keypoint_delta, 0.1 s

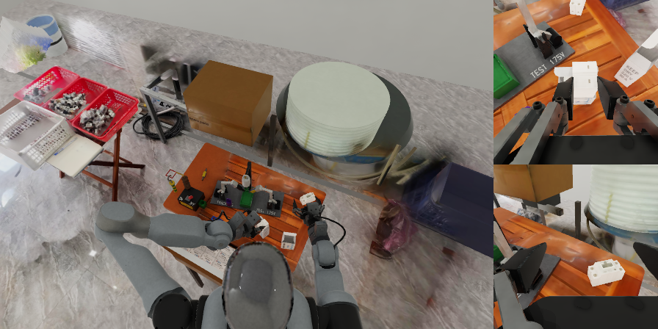R 238 1194 645, -12 26 96, 99 -1 12, 98. L 40 1211 523, 57 70 43, 60 0 -80, 29. Camera 1338, -2 82 57, 100 2 0

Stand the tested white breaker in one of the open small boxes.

L500506500483499523518499477
